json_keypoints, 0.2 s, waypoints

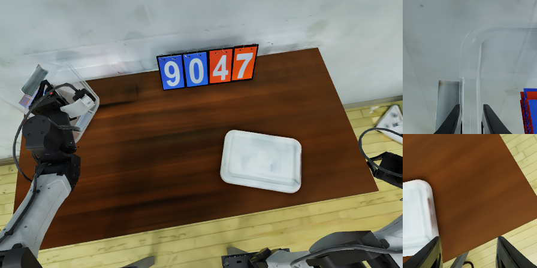R 226 -551 219, 49 -5 -87, -41 -89 -18, 44. L 504 288 293, 96 29 2, 3 -4 -100, 18. Camera 108 -72 853, 37 -4 -93, -10 -99 0
{"right": {"points": [168.1, -545.1, 323.6, 239.5, -522.2, 224.7, 213.2, -579.2, 213.1]}, "left": {"points": [389.5, 253.1, 291.5, 504.8, 287.5, 274.2, 503.7, 289.0, 312.6]}}

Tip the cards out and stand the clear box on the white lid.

{"right": {"points": [168.1, -545.2, 323.6, 239.6, -522.2, 224.7, 213.2, -579.4, 213.1]}, "left": {"points": [379.3, 245.1, 280.4, 489.9, 292.4, 277.1, 489.5, 290.5, 297.0]}}
